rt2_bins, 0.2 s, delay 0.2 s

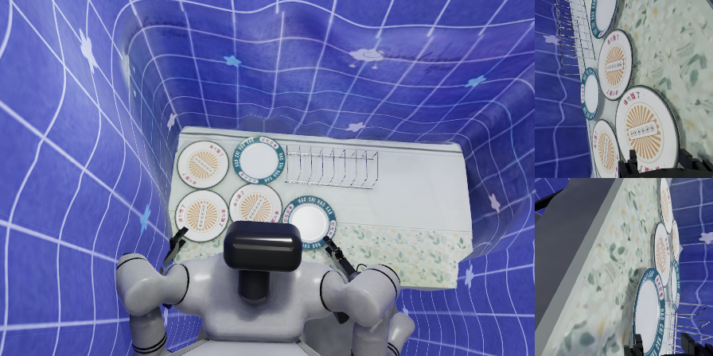R 155 -212 61, 74 46 -49, 41 26 87, 53. L 160 246 57, 76 -37 -53, -48 24 -85, 59. Camera -46 -24 1292, 32 1 -95, 4 -100 0

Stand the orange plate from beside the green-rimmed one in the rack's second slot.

0 127 128 124 128 128 128 52 128 127 125 128 129 128 24
